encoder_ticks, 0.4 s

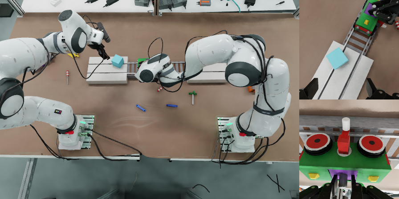R joints 54 32 11 -106 -74 133 -65, 420 44 138, 71 -2 -70, -2 100 -5, 29. L joints -12 -21 -13 -151 -23 141 54, 403 305 255, 13 -26 -96, -89 -46 0, 87. Camera -248 14 1157, 36 2 -93, 1 -100 -2
2660,2409,2170,844,1208,3558,1312,29,1913,1807,1903,333,1783,3647,2658,87

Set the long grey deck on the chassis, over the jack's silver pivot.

2655,2301,2201,762,1271,3545,1328,28,1979,1829,2022,308,1858,3627,2766,87
